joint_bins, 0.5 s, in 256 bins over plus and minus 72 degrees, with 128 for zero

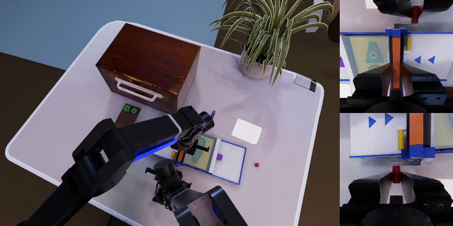R joints 46 129 51 22 10 -133, 291 27 46, 40 29 -87, -1 -95 -32, 14. L joints -37 142 110 -51 -1 -35, 381 -11 95, -1 0 -100, 1 100 0, 13. Camera 225 -25 803, 36 14 -92, 32 -95 -2

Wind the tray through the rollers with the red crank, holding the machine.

125 131 126 137 125 125 0 128 128 127 129 128 128 0
